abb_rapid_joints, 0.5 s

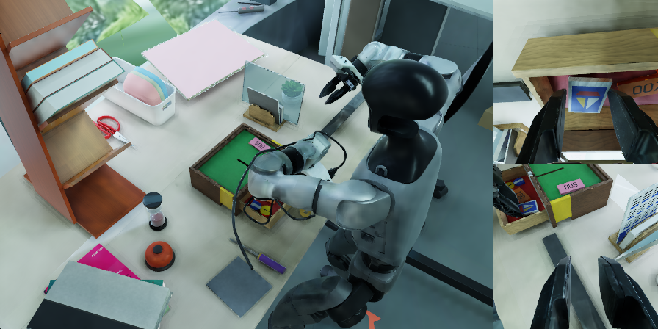R joints -11 -89 11 8 59 7 65, 272 -233 148, 40 71 -58, 87 -50 -1, 24. L joints -91 30 -95 -21 29 7 -73, 232 -17 46, 31 -5 -95, 16 99 0, 35. Camera -129 679 1012, 38 -52 -76, -81 -59 0
T_ROB_R: MoveAbsJ [-11.2,-88.9,10.6,7.8,59.4,7.2,65.1], vmax, fine, tool0;
T_ROB_R: g_MoveTo 23.6;
T_ROB_L: MoveAbsJ [-90.7,29.6,-94.5,-20.9,29.1,7.3,-73.0], vmax, fine, tool0;
T_ROB_L: g_MoveTo 35.0;

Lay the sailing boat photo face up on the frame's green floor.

T_ROB_R: g_MoveTo 24.1;
T_ROB_L: MoveAbsJ [-103.1,38.2,-87.2,-18.3,12.3,-5.4,-75.0], vmax, fine, tool0;
T_ROB_L: g_MoveTo 0.0;
